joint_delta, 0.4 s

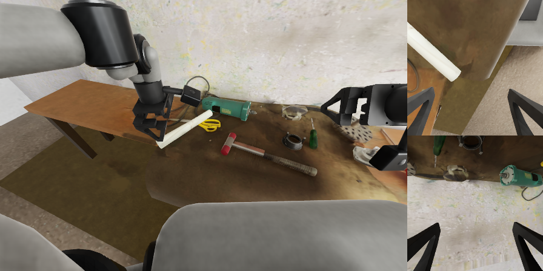R joints 52 72 127 -141 8 -67 -69, 322 -251 217, 79 1 -62, 0 100 2, 89. L joints -87 80 -69 -142 11 52 -78, 356 179 153, 3 0 -100, -100 1 -3, 89. Torso joints 200. Base. Camera 62 61 411, 70 2 -72, -1 -100 -3

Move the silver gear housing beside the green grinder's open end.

B518498507
